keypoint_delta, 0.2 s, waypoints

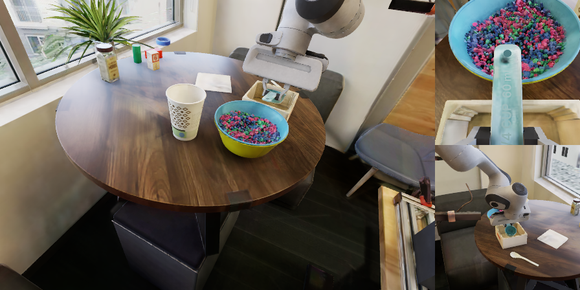R 184 294 557, -19 89 -42, -89 2 45, 21. Camera 373, 8 66 75, 99 -12 0

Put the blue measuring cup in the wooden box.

R502515503484497502503495492
